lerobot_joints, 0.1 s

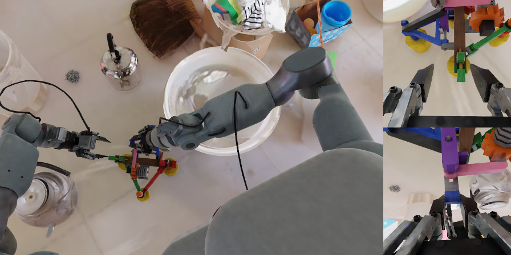R joints 1 66 -75 98 -103 21 -25, 432 154 250, 37 60 -71, -85 52 0, 20. L joints -5 -47 73 -50 -29 -38 69, 463 246 207, -25 -54 -80, -86 50 -7, 52. Camera 110 68 1198, 28 -14 -95, -44 -90 0
{"right_j1.pos": 0.8, "right_j2.pos": 66.0, "right_j3.pos": -75.3, "right_j4.pos": 98.0, "right_j5.pos": -103.0, "right_j6.pos": 21.3, "right_j7.pos": -24.8, "right_grip.pos": 20, "left_j1.pos": -5.4, "left_j2.pos": -46.5, "left_j3.pos": 73.5, "left_j4.pos": -50.1, "left_j5.pos": -29.1, "left_j6.pos": -38.2, "left_j7.pos": 69.1, "left_grip.pos": 52}

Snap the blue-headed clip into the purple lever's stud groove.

{"right_j1.pos": 0.8, "right_j2.pos": 66.0, "right_j3.pos": -75.3, "right_j4.pos": 98.0, "right_j5.pos": -103.0, "right_j6.pos": 21.3, "right_j7.pos": -24.8, "right_grip.pos": 0, "left_j1.pos": -4.9, "left_j2.pos": -47.0, "left_j3.pos": 74.3, "left_j4.pos": -50.0, "left_j5.pos": -26.9, "left_j6.pos": -37.3, "left_j7.pos": 67.4, "left_grip.pos": 50}
